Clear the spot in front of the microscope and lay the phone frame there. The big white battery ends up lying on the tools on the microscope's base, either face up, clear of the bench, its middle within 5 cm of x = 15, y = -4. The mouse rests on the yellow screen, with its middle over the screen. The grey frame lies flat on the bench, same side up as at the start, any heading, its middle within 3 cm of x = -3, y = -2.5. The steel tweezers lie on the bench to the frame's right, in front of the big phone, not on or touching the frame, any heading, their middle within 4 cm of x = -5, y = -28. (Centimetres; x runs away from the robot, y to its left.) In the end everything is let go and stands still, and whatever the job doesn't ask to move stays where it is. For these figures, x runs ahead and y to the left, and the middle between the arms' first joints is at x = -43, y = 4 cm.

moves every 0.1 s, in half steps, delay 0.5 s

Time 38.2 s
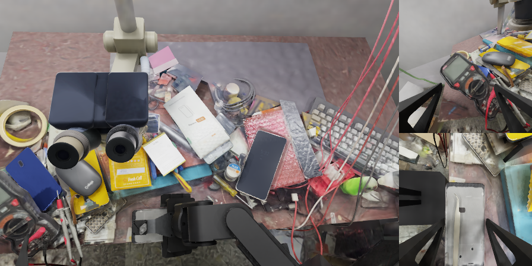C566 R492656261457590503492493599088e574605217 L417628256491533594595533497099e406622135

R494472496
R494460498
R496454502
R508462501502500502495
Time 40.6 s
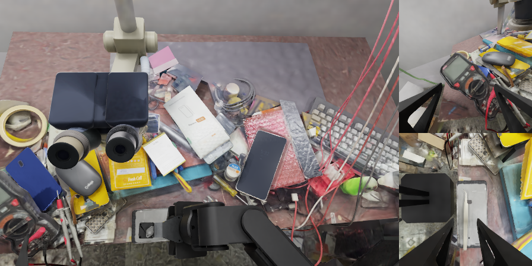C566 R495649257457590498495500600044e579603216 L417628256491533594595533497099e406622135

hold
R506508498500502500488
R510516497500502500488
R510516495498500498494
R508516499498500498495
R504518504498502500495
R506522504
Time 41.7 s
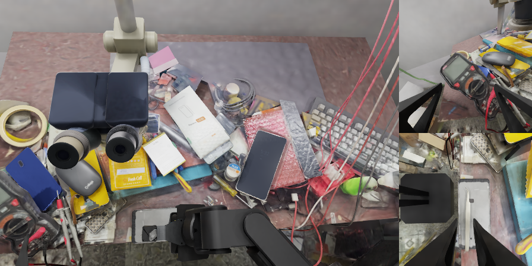C566 R496650256455589499494499600026e580603214 L417628256491533594595533497099e406622135

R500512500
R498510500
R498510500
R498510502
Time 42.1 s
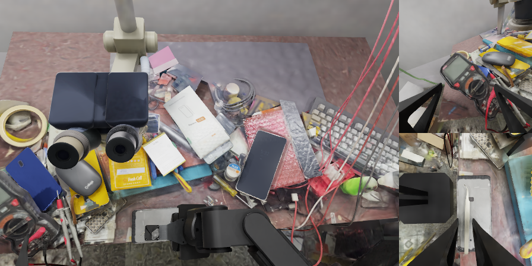C566 R497653257456590499495499600026e580604214 L417628256491533594595533497099e406622135

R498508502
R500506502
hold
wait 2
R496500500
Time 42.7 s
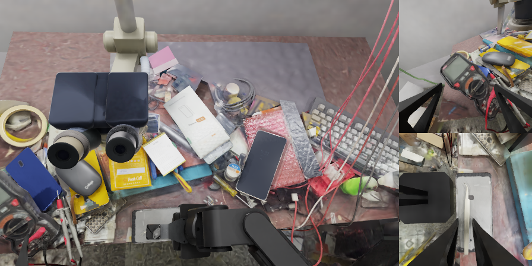C566 R498654257456590498495500600026e580604214 L417628256491533594595533497099e406622135

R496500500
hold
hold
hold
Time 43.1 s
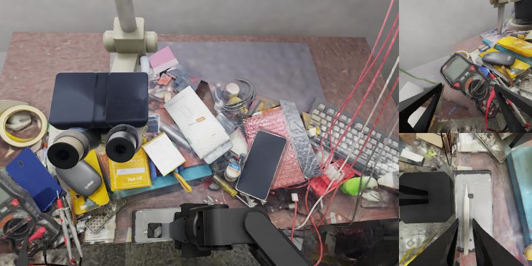C566 R498655257457590498496500600026e580604214 L417628256491533594595533497099e406622135

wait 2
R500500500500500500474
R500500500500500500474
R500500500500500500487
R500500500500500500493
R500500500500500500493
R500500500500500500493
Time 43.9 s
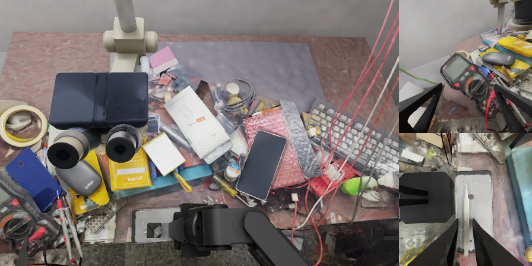C566 R498655257457590498496500600013e580604214 L417628256491533594595533497099e406622135

R500488500
R500478502
R502462502
R504450500
R504458504506498502493
R509474509508498501493
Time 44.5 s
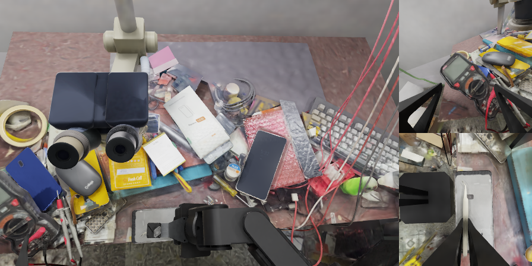C566 R498655257457590498496501600008e580604214 L417628256491533594595533497099e406622135

R513488507
R513488507
R511488507
R511488507
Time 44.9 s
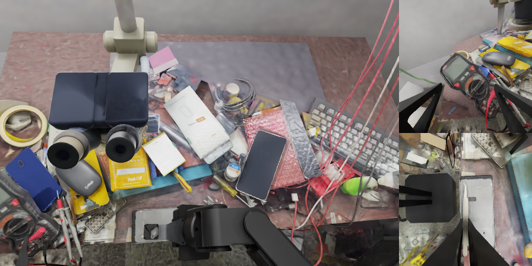C566 R496650255456590496495503600008e580604214 L417628256491533594595533497099e406622135

R509490507
R504492504
R502496502
hold
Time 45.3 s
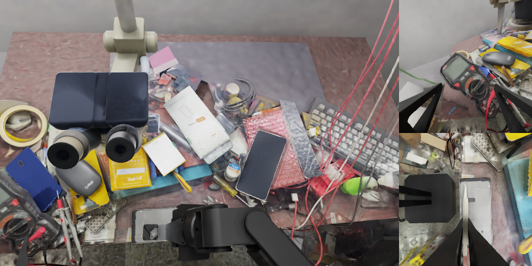C566 R497650255456590496495502600008e580603214 L417628256491533594595533497099e406622135

hold
hold
hold
R530500504
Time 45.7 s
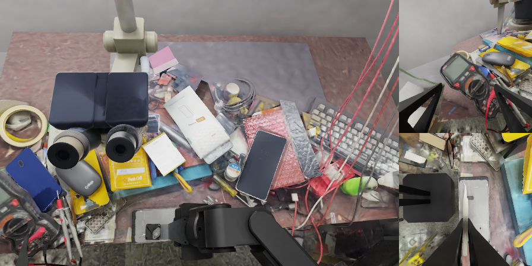C566 R498648256456590497495501600008e582602214 L417628256491533594595533497099e406622135

R560502507
R557504511
R557508509
R558508505498498500493
R575512510
R595516516496504494493
R587514515496504496493
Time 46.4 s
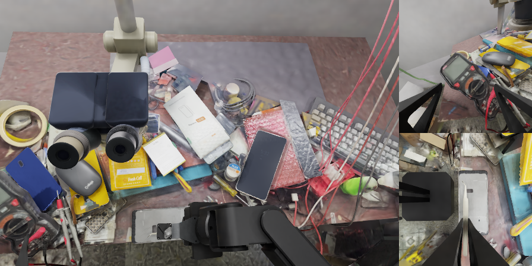C566 R507648258457590499495499600008e586599213 L417628256491533594595533497099e406622135

R583514515
R583512515
R585512515
R585512513496504498493
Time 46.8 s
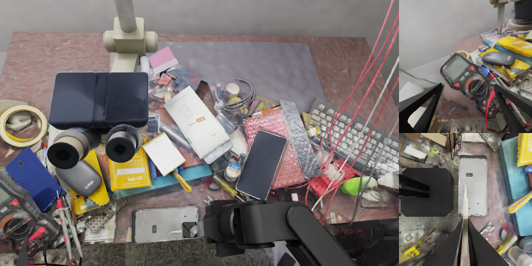C566 R518647258455589497492499600008e593595210 L417628256491533594595533497099e406622135

R585514513
R581514513496504498493
R569510512e520470500
R553508510e520466506
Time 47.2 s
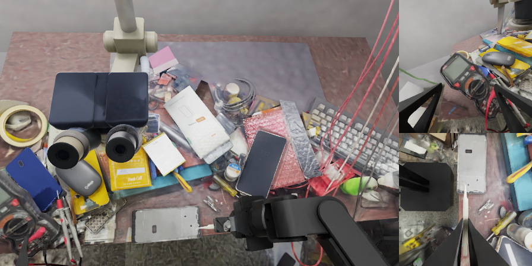C566 R532648261456590497491498600008e599590208 L417628256491533594595533497099e406622135

R546522504496502496493
R529538494494502498493
R513540489494502500493
R509534491494502500493e501488510
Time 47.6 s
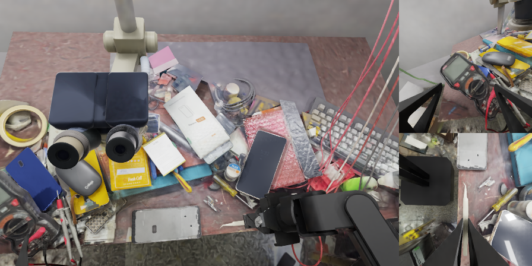C566 R545648263454589497491498600008e603586206 L417628256491533594595533497099e406622135

R507532489494502500493e503484514
R517532485492498495493
R522524496496502496493
R518524495494504498493
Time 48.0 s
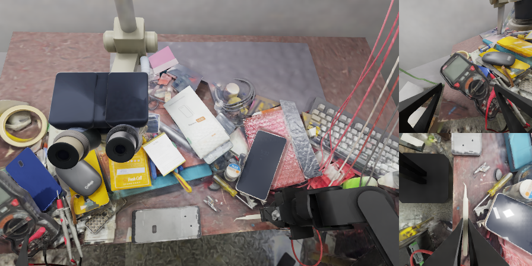C566 R553650266457590499491497600008e605582207 L417628256491533594595533497099e406622135

R515526491494502498493
R513522491494502498493e501490508
R505516492e501490508
R509512491
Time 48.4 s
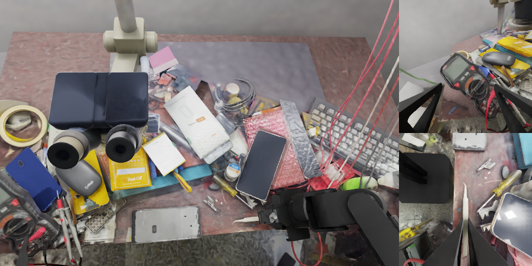C566 R552653265455589498491497600008e605581208 L417628256491533594595533497099e406622135

R511512493
R509512493
R509514493
R506510495
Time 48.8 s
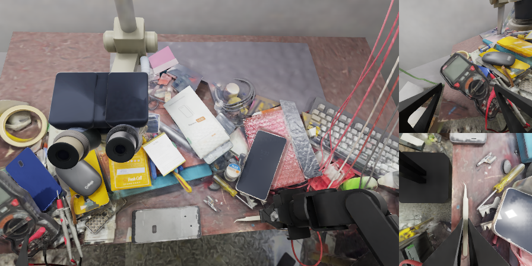C566 R553655265456590497491498600008e605580209 L417628256491533594595533497099e406622135

R504506496
R502502498
R500502498
hold
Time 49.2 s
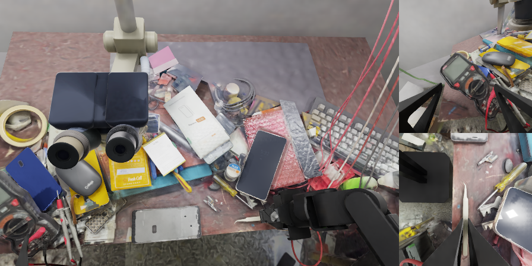C566 R554656264456590497491500600008e605579209 L417628256491533594595533497099e406622135

R500502498500500500516
R500502498500500500516
R500502498500500498513
hold
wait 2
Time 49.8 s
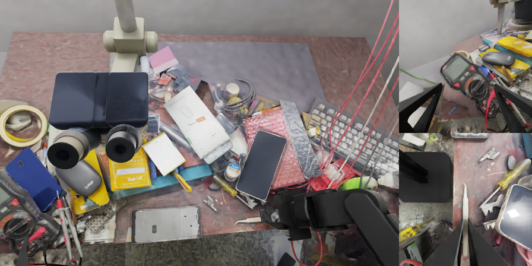C566 R554656264456590496492500600010e605579209 L417628256491533594595533497099e406622135

hold
R500478502
R498456502
R500430496502498500518
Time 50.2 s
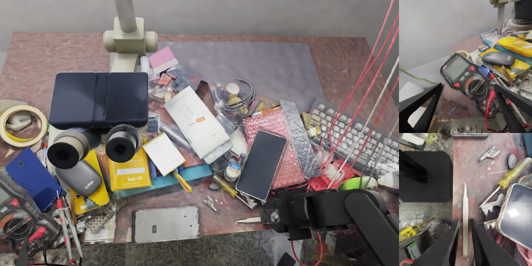C566 R554657264457590497492500600022e605579209 L417628256491533594595533497099e406622135

R494406498506498502518
R493398491508496501540
R492400479508496501531e538430481
R491440483506496500518e523452490
R497480486502492496500
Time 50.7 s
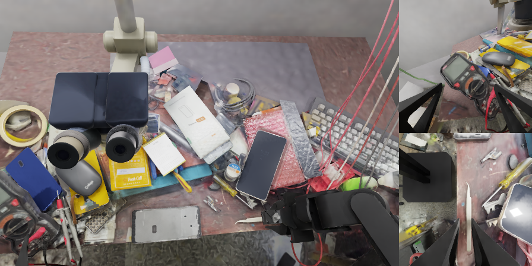C566 R555652261457590494493504600030e607576208 L417628256491533594595533497099e406622135

R490500495
R486502497
R486502499
R486502499
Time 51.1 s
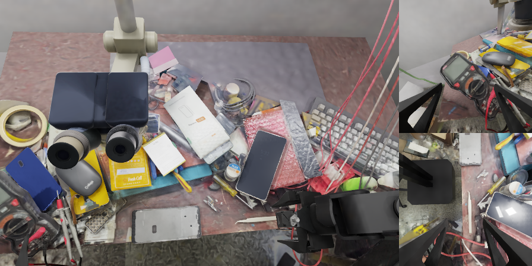C566 R555634260456590498494500600069e612568205 L417628256491533594595533497099e406622135

R486502499
R486500499
R492500499
R496498500
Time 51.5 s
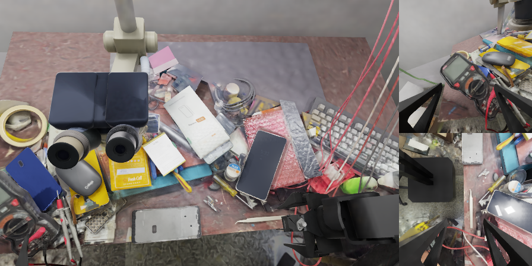C566 R556634259457590497494500600069e614565204 L417628256491533594595533497099e406622135

hold
hold
hold
hold
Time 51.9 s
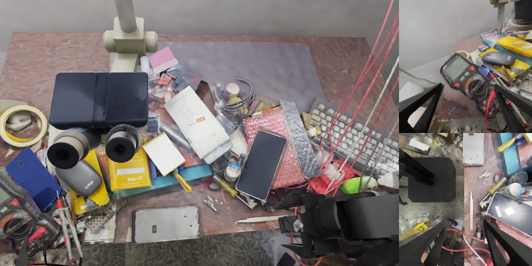C566 R554634259457590496492500600069e613566205 L417628256491533594595533497099e406622135

hold
hold
hold
hold
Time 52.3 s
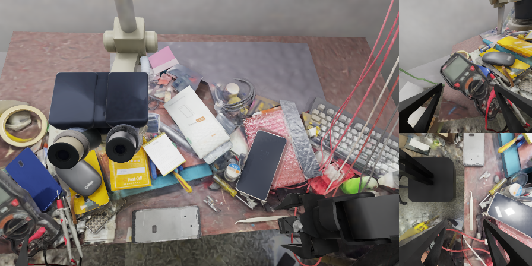C566 R554634259457590496492500600069e613566205 L417628256491533594595533497099e406622135

hold
hold
hold
hold
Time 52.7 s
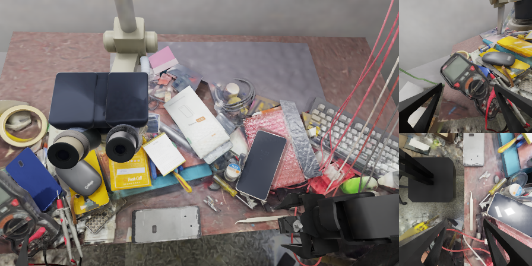C566 R554634259457590496492500600069e613566205 L417628256491533594595533497099e406622135

hold
hold
hold
hold
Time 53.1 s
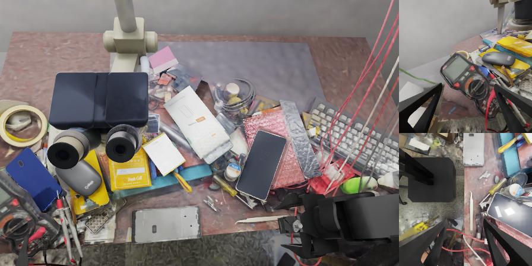C566 R554634259457590496492500600069e613566205 L417628256491533594595533497099e406622135

done
